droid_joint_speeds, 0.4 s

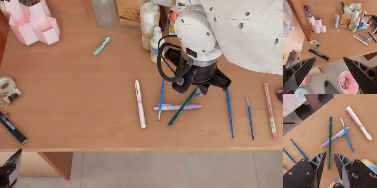R joints 15 -82 -51 -61 29 -19 56, 519 -91 45, 0 0 -100, 57 82 0, 21. L joints 115 -81 -125 -134 9 50 -54, 352 307 99, 78 -21 -59, -26 -97 -1, 80. Camera 153 1 703, 47 4 -88, 1 -100 -4

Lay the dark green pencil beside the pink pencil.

[-0.12, -0.02, 0.02, 0.19, 0.07, -0.14, 0.07, 0.73, 0.00, 0.00, 0.00, 0.00, 0.00, 0.00, 0.00, 0.00]
